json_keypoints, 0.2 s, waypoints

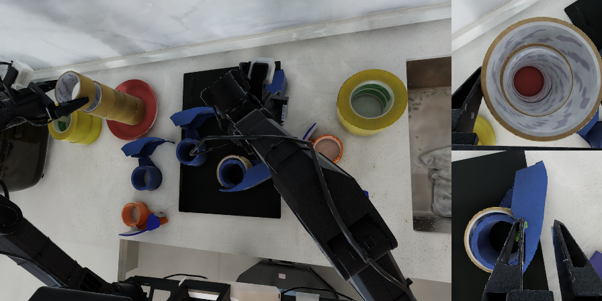R 475 -107 119, 58 -13 -80, -25 -97 -2, 25. L 518 374 231, 52 -45 -72, -60 -80 6, 92. Camera 277 -211 719, 12 34 -93, -3 -94 -34
{"right": {"points": [405.4, -91.4, 215.2, 481.2, -85.4, 119.6, 469.8, -129.3, 118.5]}, "left": {"points": [454.7, 427.7, 317.9, 483.8, 328.9, 234.6, 551.2, 418.6, 227.5]}}

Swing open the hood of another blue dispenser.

{"right": {"points": [420.3, -95.5, 201.5, 494.0, -95.1, 104.0, 479.3, -138.7, 103.6]}, "left": {"points": [454.6, 425.6, 319.0, 496.1, 343.2, 234.3, 538.9, 400.7, 229.8]}}
